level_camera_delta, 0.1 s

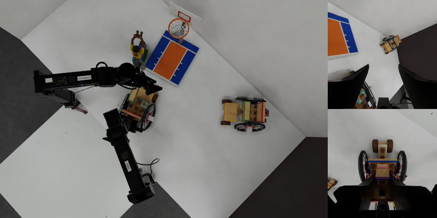R -164 1080 64, 13 94 30, -92 0 40, 31. L -30 967 211, 87 49 -8, 38 -74 -55, 75. Camera 1233, 0 99 11, 100 0 0

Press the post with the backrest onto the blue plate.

R499503500500500500469 L500500500500500500501
